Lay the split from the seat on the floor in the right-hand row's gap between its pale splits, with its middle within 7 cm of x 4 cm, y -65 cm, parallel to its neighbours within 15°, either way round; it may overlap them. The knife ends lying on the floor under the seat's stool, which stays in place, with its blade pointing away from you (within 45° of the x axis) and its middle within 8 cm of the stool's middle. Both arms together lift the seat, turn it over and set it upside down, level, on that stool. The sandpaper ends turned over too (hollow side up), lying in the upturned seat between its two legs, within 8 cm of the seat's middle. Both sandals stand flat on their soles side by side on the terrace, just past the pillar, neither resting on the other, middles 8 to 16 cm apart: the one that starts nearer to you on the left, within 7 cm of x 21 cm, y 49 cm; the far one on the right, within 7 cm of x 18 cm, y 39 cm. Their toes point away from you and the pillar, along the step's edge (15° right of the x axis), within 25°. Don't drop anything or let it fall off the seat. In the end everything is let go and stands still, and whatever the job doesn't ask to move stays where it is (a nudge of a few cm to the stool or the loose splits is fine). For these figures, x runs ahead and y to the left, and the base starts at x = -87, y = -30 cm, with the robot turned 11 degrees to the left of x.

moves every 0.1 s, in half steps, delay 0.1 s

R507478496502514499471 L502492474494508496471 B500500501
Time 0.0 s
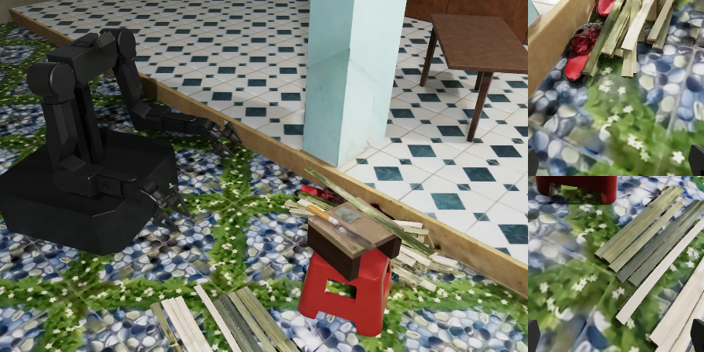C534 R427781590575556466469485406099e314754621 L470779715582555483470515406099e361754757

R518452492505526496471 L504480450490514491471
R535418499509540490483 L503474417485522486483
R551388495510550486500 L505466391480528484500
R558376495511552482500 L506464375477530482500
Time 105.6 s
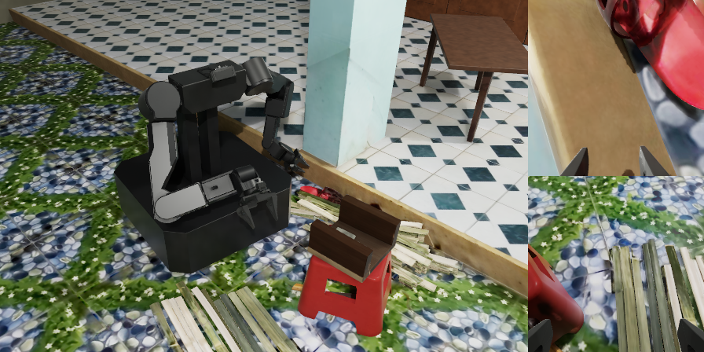C534 R502751553540557428413499452082e419746568 L551821740579562504440578485033e526726760

B510506480
B510506480
B511505480
B511505480
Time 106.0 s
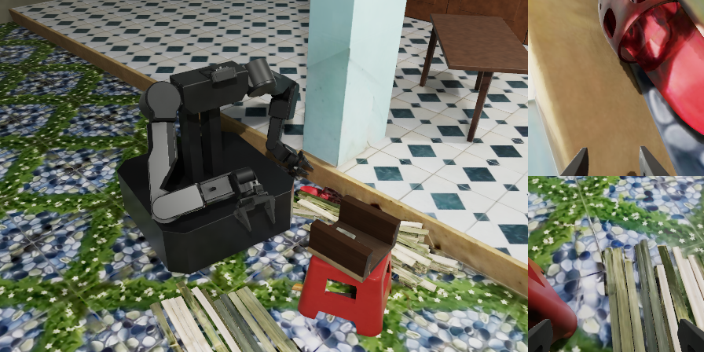C534 R499751549536557426410499455082e417746567 L557821733579562501439578488033e532726754

B511505480
B511505480
B511506480
B508504486
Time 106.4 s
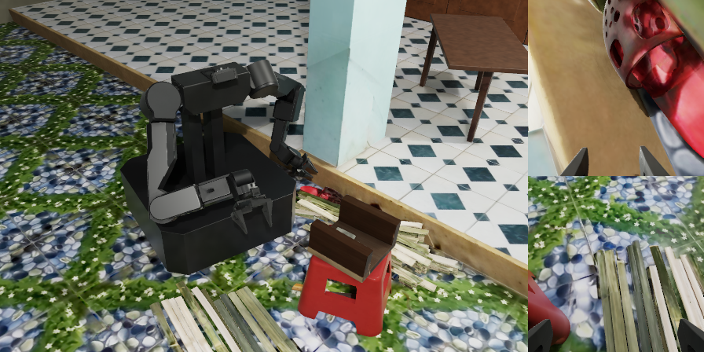C534 R497751546534557425409499459082e416746567 L560821728579562498439578490033e536726750

B506503492
hold
hold
hold
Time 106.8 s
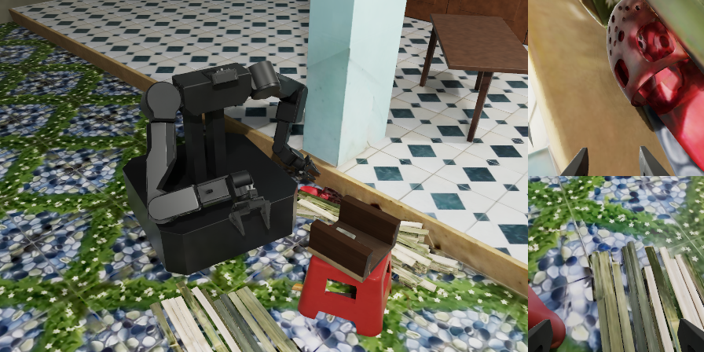C534 R495751544532557424408499460082e415746567 L563821725579562497438578491033e539726747

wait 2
L516526489
L533550480497498501500
L546558478
L544550480499494497500
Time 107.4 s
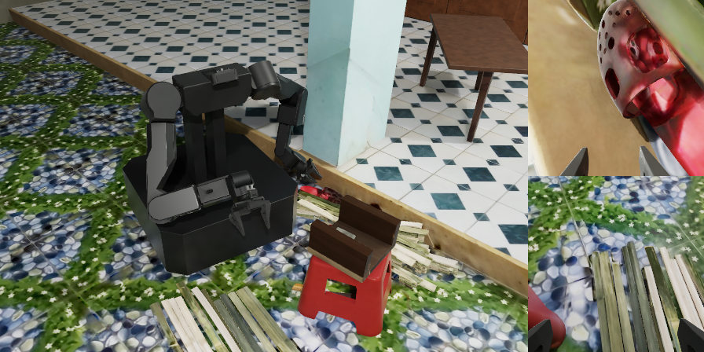C534 R495751544532557424408499460082e415746567 L567828721578563495437577491033e539729744

L543542495502494497500
L541536497
L537532501
L534526502
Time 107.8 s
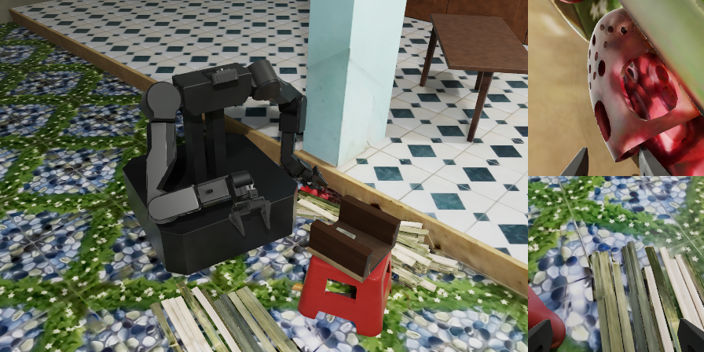C534 R495751544532557424408499460082e415746567 L573834720578562496438578491033e539734740

L524516503
L512508500
L503506499
L501506498
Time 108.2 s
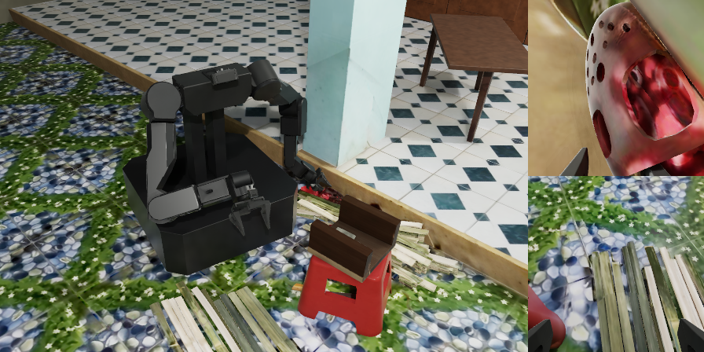C534 R495751544532557424408499460082e415746567 L576836721579562497438578491033e539736739

L501506498
L502504497
L500504496
hold
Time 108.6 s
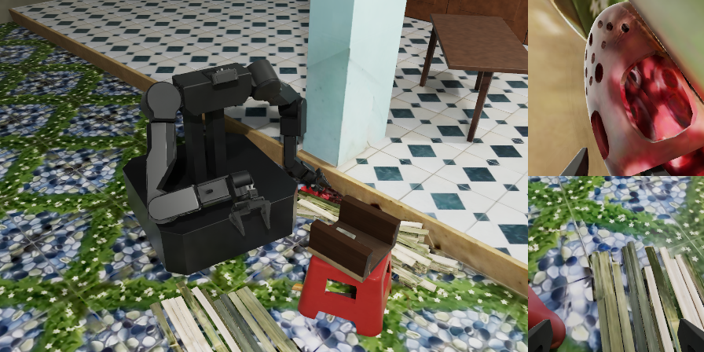C534 R495751544532557424408499460082e415746567 L576837720579562497438578490033e539736739

hold
hold
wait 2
L500500500500500500467
L500500500500500500467
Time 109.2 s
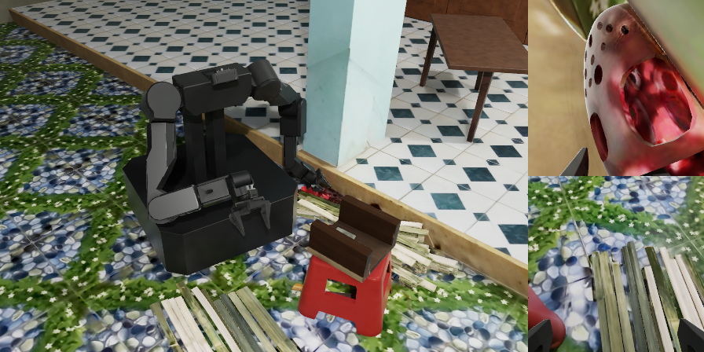C534 R495751544532557424408499460082e415746567 L576837720579562497438578490026e538737738

L503500499500500500480
L497504498501502503487
L497504498501502503487
L497504498499502502487
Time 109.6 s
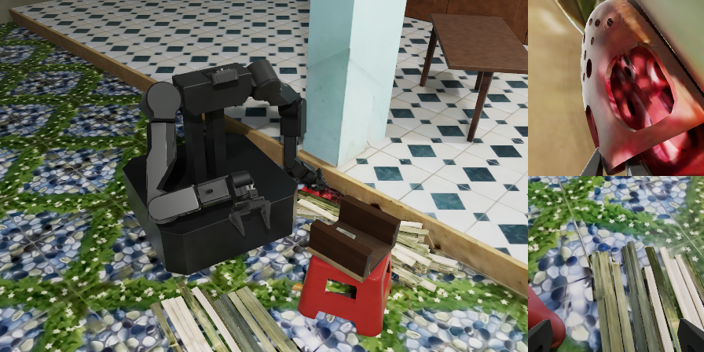C534 R495751544532557424408499460082e415746567 L577836721579561498439579490014e538737738

hold
L497504498
L498496503508506502490
L500486507512510503490
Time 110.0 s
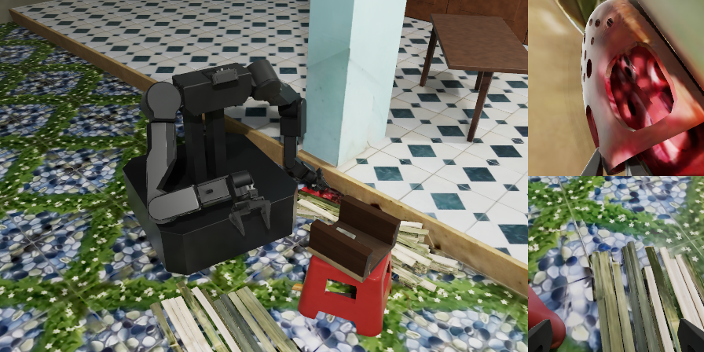C534 R495751544532557424408499460082e415746567 L577836721580560499440579490014e539736739

L502474508515514502490
L505462508515518502490
L499444506509514501490
L493428503504510500490
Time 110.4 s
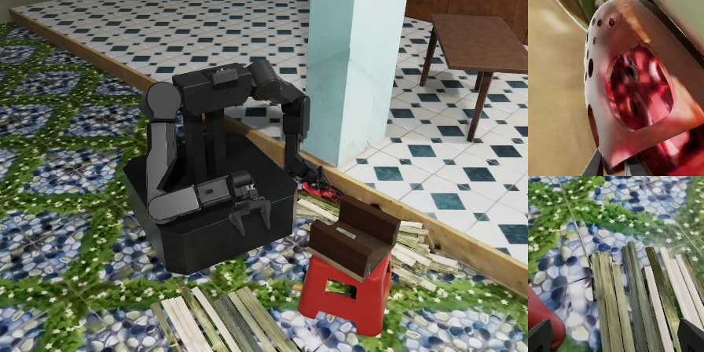C534 R495751544532557424408499460082e415746567 L578832722579561500439579500013e543732739

L486420492499506502489
L481416482496506502490
L482404475493504496490
L483398474491504492491
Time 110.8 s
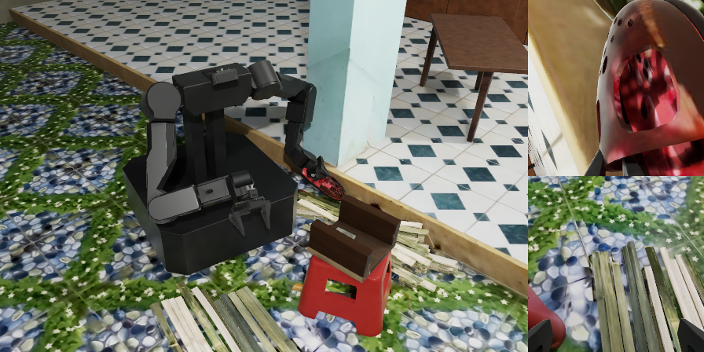C534 R495751544532557424408499460082e415746567 L577818722580560501440580500011e549722743

L498392468490502489491
L515384467490500485491
L562416458491498488491
L598454456492496493491e542456481
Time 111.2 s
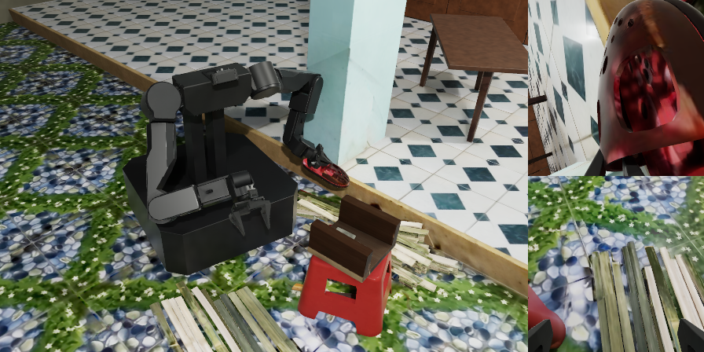C534 R495751544532557424408499460082e415746567 L578799718585552500448585495011e555712743

L623474454492496493491e536470479
L636478451492496490491
L641478458497496489491
L643478464497494489491
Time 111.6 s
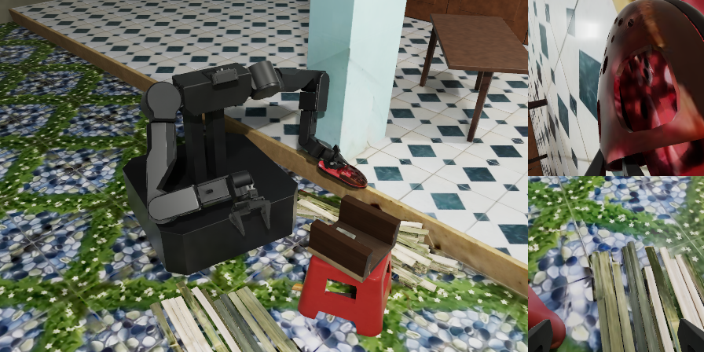C534 R495751544532557424408499460082e415746567 L598798711585553503448584488010e561707739

L638478475497494489491
L634478489497492489491
L617482523501492491491
L602482547502492489491
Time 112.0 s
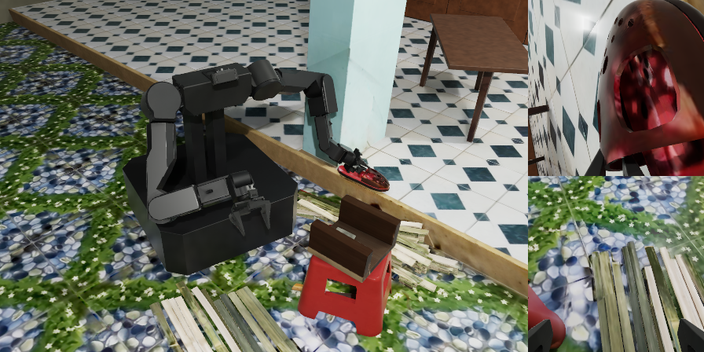C534 R495751544532557424408499460082e415746567 L620798706585552505450585482010e564708735

L584488571505492491491
L575490577504492493491
L570492579503492495491
L566494581503490495491
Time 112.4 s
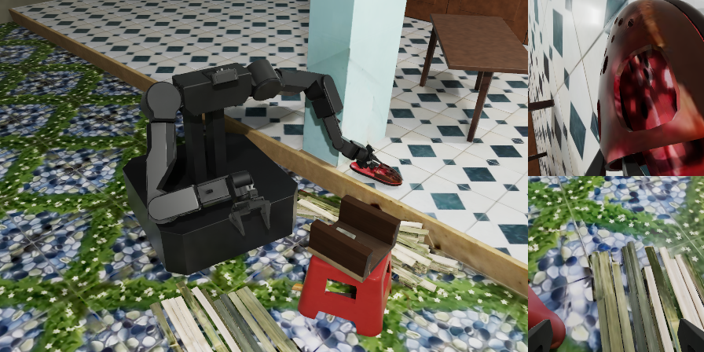C534 R495751544532557424408499461082e415746567 L635798718586550508452586481010e565708734

L562496579503490495491
L560498580503490495491
L549496566503492495491
L540492554503492495491
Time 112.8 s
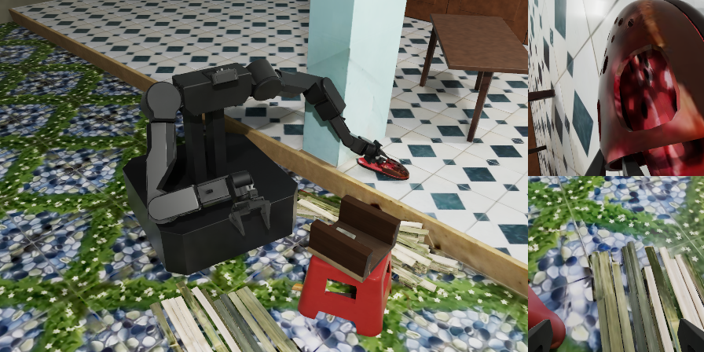C534 R495751544532557424408499461082e415746567 L646799732586550513453586479010e564711733

L522492529502496497491
L500500500500500500491 B500500500
L500500500500500500491
L497502494
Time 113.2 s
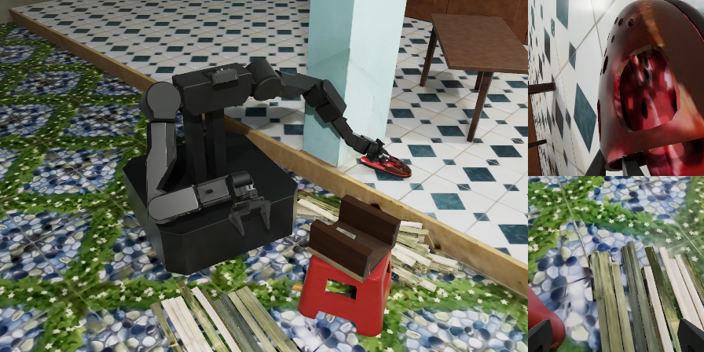C534 R495751544532557424408499461082e415746567 L648800733586549514454586478010e564713732

L499500495
hold
hold
L498498499506500497491
L498498503512496495491
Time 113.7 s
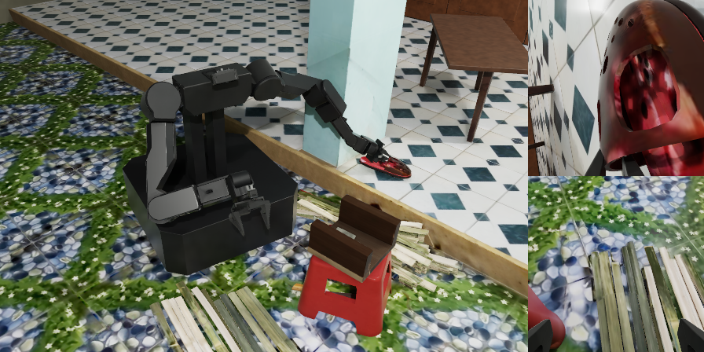C534 R495751544532557424408499461082e415746567 L647800733586550514454586477010e564713732

L497506501515496495491
L498510496513496494491
L499516495508498495491
L500516507506500497491
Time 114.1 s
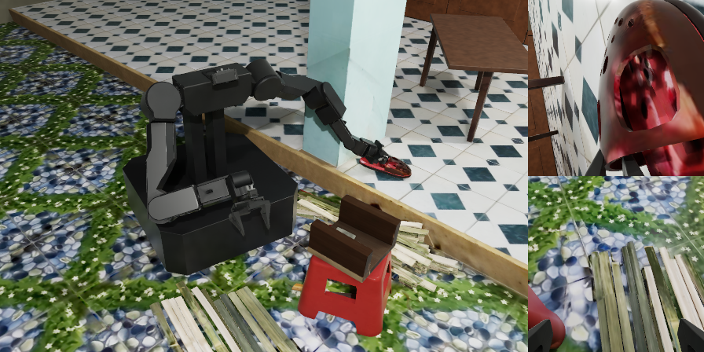C534 R495751544532557424408499461082e415746567 L647801733587545521458589483010e564716730

L504510509
L503510506
L501514505
L500514504
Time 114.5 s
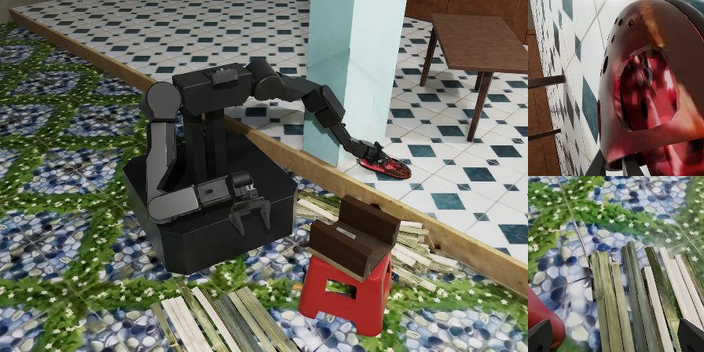C534 R495751544532557424408499461082e415746567 L647802734587544521459590483010e564718729

L498510503
L495510504
L496510502
L495510504
L496510502
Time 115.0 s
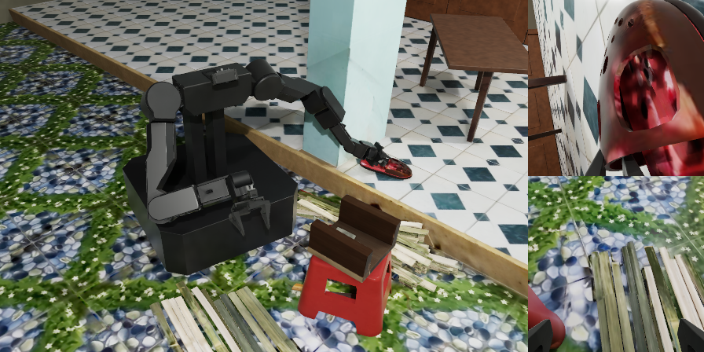C534 R495751544532557424408499461082e415746567 L648802734588543521460590484010e564719728

L495508501
L494508503
L494508503
L495508501
L495508501
L495508501
L495506501
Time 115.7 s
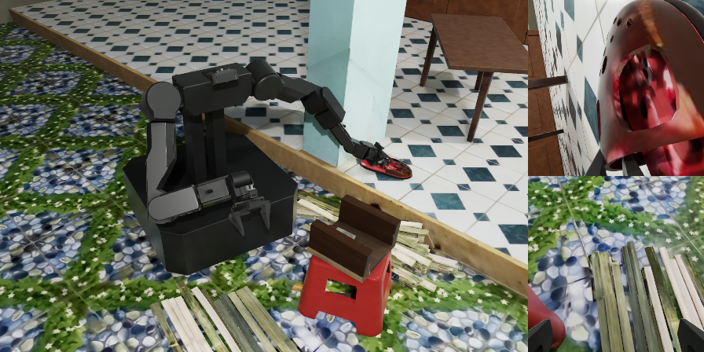C534 R495751544532557424408499461082e415746567 L648802734588543521460590485010e564719728

L496504500
L498504499
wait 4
L498502499500500500524
L498502499499500502524
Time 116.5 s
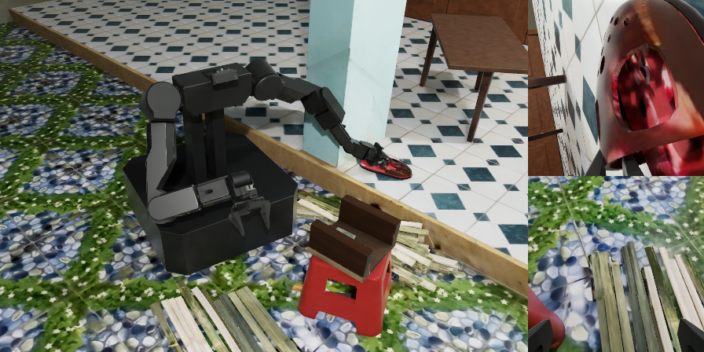C534 R495751544532557424408499461082e415746567 L647803734587543522459590485011e563720728

L503496499498500499520
L517478499
L516478500
L512484500
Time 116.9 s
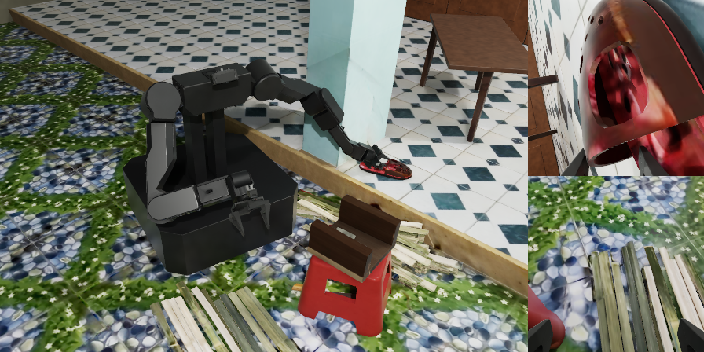C534 R495751544532557424408499461082e415746567 L645806734586546522457589485032e563720728

L512486500
L488480493
L461478484
L441470463
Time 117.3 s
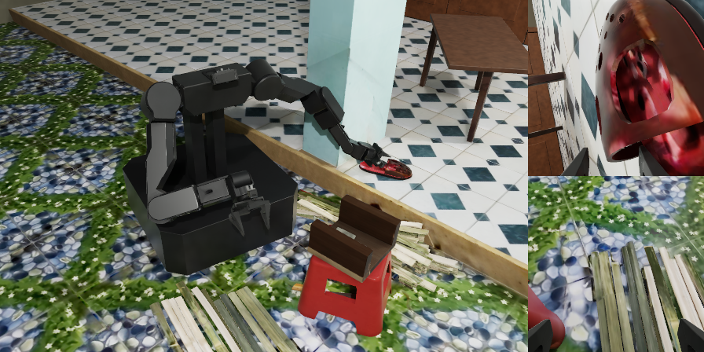C534 R495751544532557424408499461082e414746567 L645802734587542523460591485032e563718729

L437460446497504505500
L444446414494510506500
L447446392492514509500
L446486371492522514500
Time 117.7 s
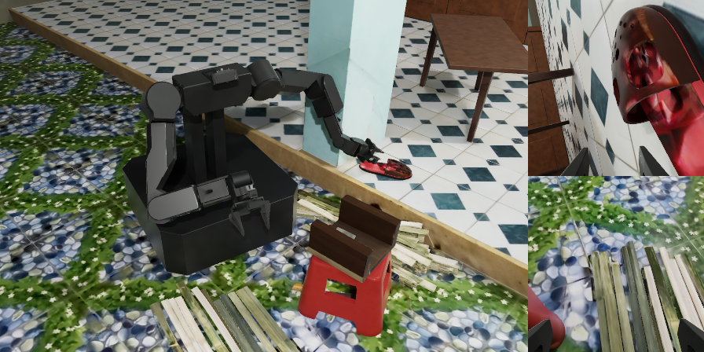C534 R495751544532557424408499461082e414746567 L634793726587543524459590486032e565707734

L445518365493526517500
L445538372492522518500
L445540372492524518500
L443544373490522517500
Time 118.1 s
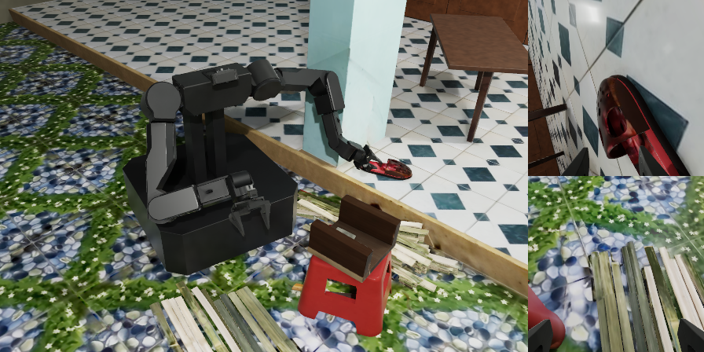C534 R495751544532557424408499461082e415746567 L627793700585552507449585492032e568705731

L437550375492522518500
L441566384492520518500
L448578395491518515500
L465592437494508510500
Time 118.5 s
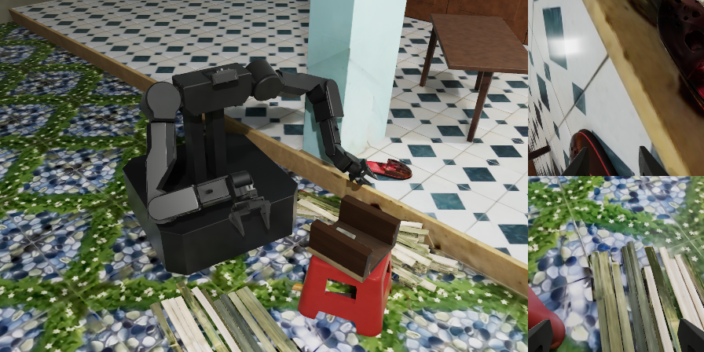C534 R495751544532557424408499461082e415746567 L618801680580560493440580497032e567712727

L484600484
L497584510e467572481
L497566510e472556484
L499536506
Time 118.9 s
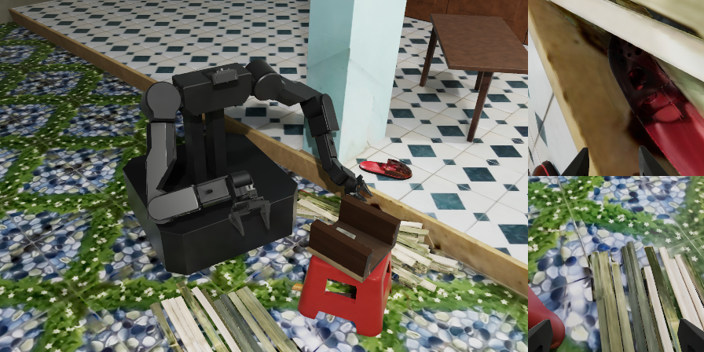C534 R495751544532557424408499461082e414746567 L614817675577563490437578498032e563725723

L505512499
L504504493
L502504492
L497506494
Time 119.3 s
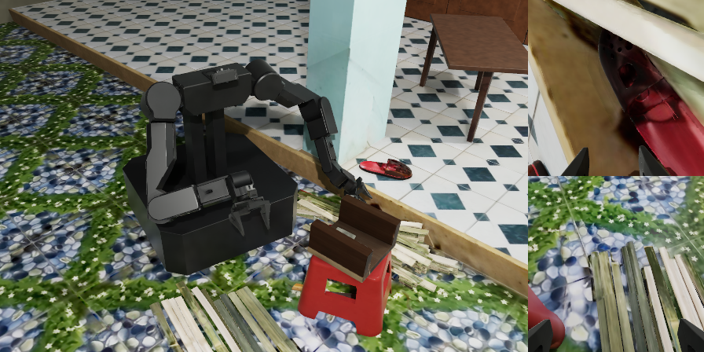C534 R495751544532557424408499461082e414746567 L615819676578562491437578497032e562728722

L496506495
L497504498
hold
hold
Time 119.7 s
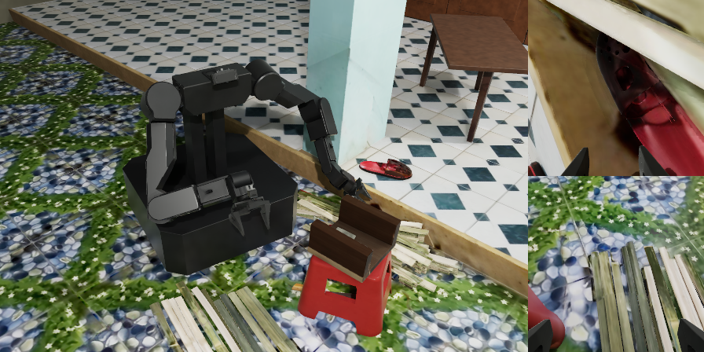C534 R495751544532557424408499461082e414746567 L614820675578563491437578497032e561730721

hold
L518524501
L536548503
L546560509502494497500
L546560516504492498500
L540550514505494499500
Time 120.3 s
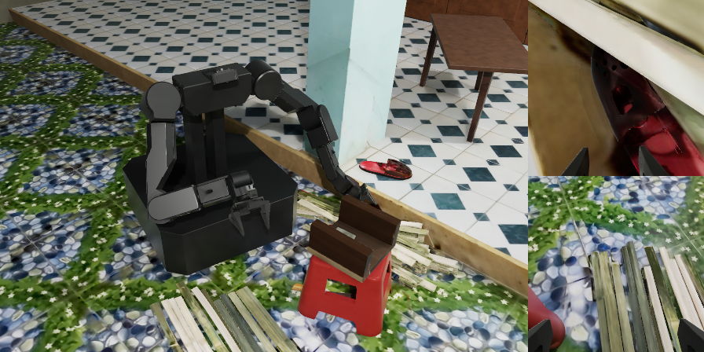C534 R495751544532557424408499461082e414746567 L622829673578561490438578495032e560736714

L537538512507496500500
L532526505
L530518501
L516510500
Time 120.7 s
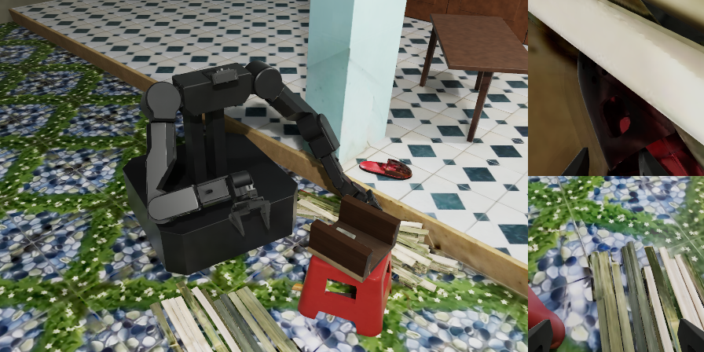C534 R495751544532557424408499461082e414746567 L628834673578562492438578495032e559741706

L508504502
L503500499
hold
hold
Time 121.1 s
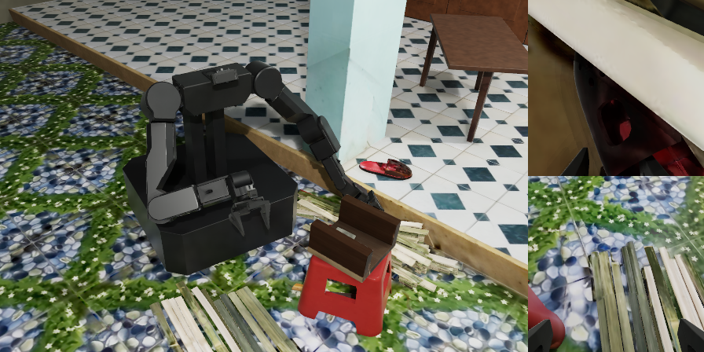C534 R495751544532557424408499461082e415746567 L630835673578562493438578495032e560742704

hold
L497508498500502500468
L492516498500502500468
L497510498498498499480
L497508501499496502481
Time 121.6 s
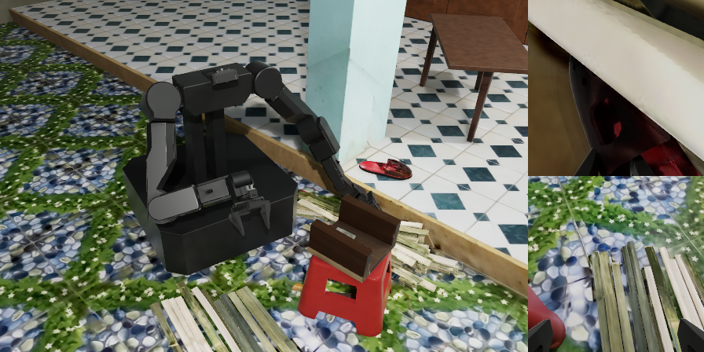C534 R495751544532557424408499460082e415746567 L629836673579561492439579497020e559742703

L496506500499498502481
L495506501499498502482
L489494510504502500490
L486480520511506502490
L477470523511510502490
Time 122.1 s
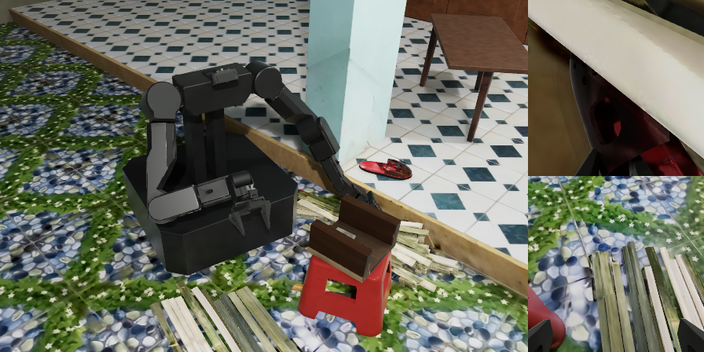C534 R495751544532557424408499460082e415746567 L629835675579560495439580498016e559742705

L467466520508514502488
L455462517503510502490
L457452521502508501490
L453442512496506502490
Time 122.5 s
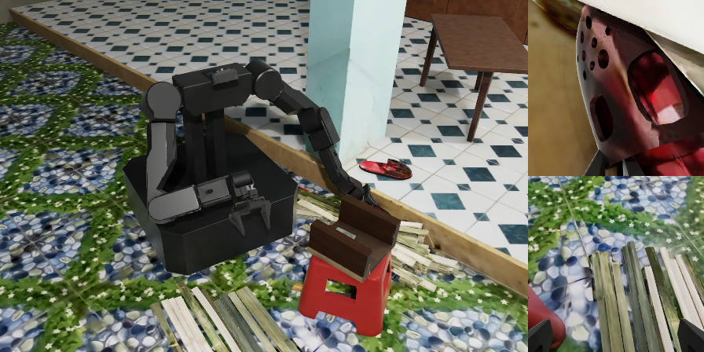C534 R495751544532557424408499460082e415746567 L623829680579561496439579505011e561735715

L455436506495504501490
L462424494489500503490
L471416483487496502490
L483390478482488503490
